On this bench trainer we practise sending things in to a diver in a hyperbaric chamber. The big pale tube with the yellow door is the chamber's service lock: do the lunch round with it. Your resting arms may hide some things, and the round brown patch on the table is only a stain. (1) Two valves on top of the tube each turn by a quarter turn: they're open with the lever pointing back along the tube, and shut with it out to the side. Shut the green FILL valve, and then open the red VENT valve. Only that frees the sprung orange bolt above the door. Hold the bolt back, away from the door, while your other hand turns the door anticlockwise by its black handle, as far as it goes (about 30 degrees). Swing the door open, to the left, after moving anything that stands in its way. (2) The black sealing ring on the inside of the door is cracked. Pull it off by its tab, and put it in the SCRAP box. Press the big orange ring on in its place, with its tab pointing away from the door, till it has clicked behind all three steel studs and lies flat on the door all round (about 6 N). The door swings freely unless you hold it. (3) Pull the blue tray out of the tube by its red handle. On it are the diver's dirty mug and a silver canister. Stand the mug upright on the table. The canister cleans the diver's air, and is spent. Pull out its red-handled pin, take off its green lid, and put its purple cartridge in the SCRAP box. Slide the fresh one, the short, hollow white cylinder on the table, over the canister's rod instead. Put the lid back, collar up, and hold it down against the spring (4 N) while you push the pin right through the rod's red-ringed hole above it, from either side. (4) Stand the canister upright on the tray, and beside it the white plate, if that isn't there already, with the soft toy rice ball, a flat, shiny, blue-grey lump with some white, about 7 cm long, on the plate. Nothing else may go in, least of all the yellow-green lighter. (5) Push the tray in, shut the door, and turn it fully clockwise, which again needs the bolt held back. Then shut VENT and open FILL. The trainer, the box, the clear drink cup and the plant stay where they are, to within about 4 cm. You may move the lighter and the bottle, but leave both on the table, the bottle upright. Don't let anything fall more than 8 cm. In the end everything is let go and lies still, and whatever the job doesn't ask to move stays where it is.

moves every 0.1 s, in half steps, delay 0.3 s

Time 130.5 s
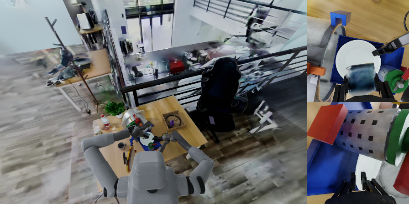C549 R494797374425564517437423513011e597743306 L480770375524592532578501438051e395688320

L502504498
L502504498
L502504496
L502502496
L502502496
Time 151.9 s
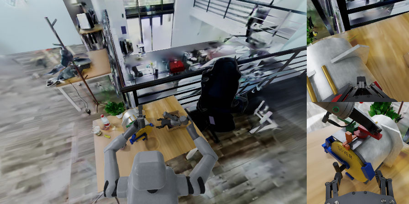C549 R504746394411542515516500599071e601730315 L467753423492566574599500511000e413730325

L411480410
L420488401
L421494397
L423494397
L440512421
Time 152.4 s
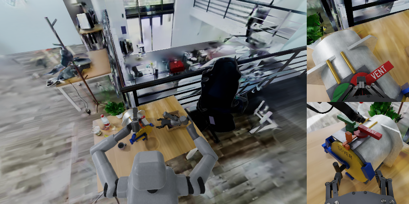C549 R504746394411542515516500599071e601730315 L455747408493567574599499510000e395717319

L458530443e455478433
L470538481e474480461
L471530511
L468516535
L461506546
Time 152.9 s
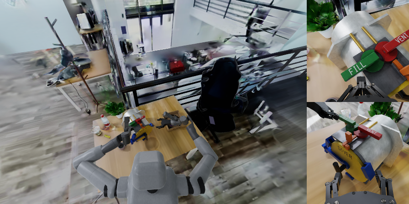C549 R504746394411542515516500599071e601730315 L441751389493567574599500510000e378711300

Re504490502 L462502556
Re504490502 L469496563
L487494565
L497494566
L514494560e527490545
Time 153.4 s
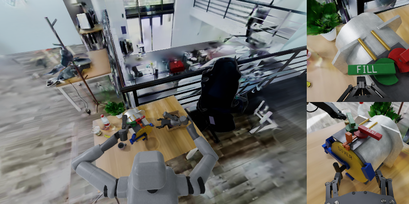C549 R504746394411542515516500599071e601729315 L434755398493567574600500510000e378710299

L524494553e529488545
L519492532
L507492513
L500500500500500500500
L500500500
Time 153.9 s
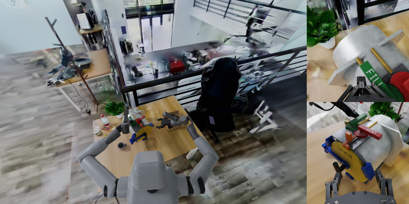C549 R504746394411542515516500599071e601729315 L435755411492567574599501511000e383710308

hold
hold
hold
hold
L496470496500500498514
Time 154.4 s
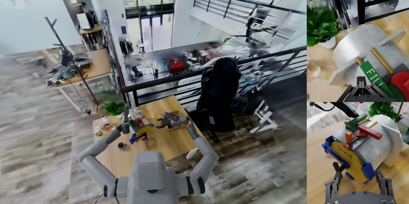C549 R504746394411542515516500599071e601729315 L435755411491567573599501511000e383710308

L491444491500500498506
L497436470504500500523
L510448445504500500519
L518464432502500500540
L517466434502500500528
L519472438502500500538e486474480
L516472443502500500524e488470483
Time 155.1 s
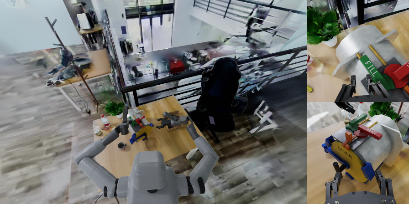C549 R504746394411542515516500599071e601729315 L436745403492568573599501511029e381706305

L507482469502500502514
L501492492
hold
hold
hold
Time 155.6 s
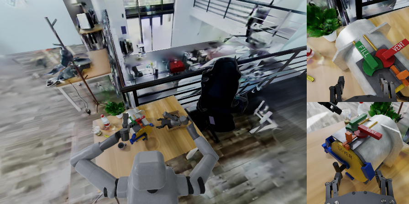C549 R504746394411542515516500599071e601729315 L440740390492567573599501511072e378702302

hold
hold
hold
hold
hold
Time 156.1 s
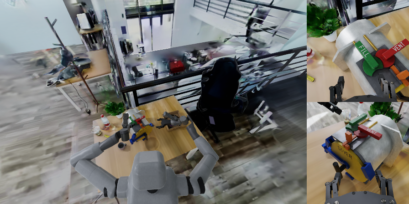C549 R504746394411542515516500599071e601729315 L440740390491567574599501511072e378702302

hold
hold
hold
hold
hold
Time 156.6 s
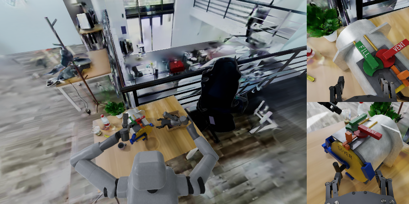C549 R504746394411542515516500599071e601729315 L440740390491567574599501511072e378702301

hold
hold
hold
hold
hold
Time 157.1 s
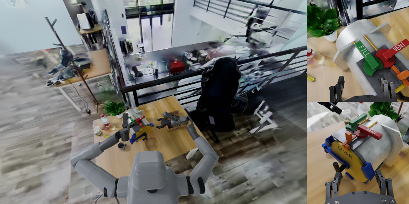C549 R504746394411542515516500599071e601729315 L440740390491567574599501511072e378702301

done
